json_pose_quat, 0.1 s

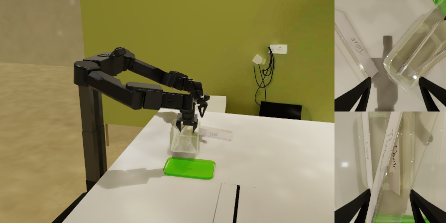R 530 -108 107, -8 26 -96, 98 21 -2, 61. L 532 81 128, 21 -41 -89, -55 -80 24, 75. Camera 992 -1666 807, -32 88 -34, 94 34 0
{"right": {"position": [0.530, -0.108, 0.107], "rotation": [0.112, -0.624, -0.770, -0.078], "gripper": 0.061}, "left": {"position": [0.532, 0.081, 0.128], "rotation": [0.173, 0.935, -0.265, 0.162], "gripper": 0.075}}

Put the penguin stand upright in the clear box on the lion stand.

{"right": {"position": [0.527, -0.108, 0.104], "rotation": [0.113, -0.624, -0.770, -0.077], "gripper": 0.044}, "left": {"position": [0.532, 0.088, 0.130], "rotation": [0.170, 0.935, -0.265, 0.162], "gripper": 0.073}}
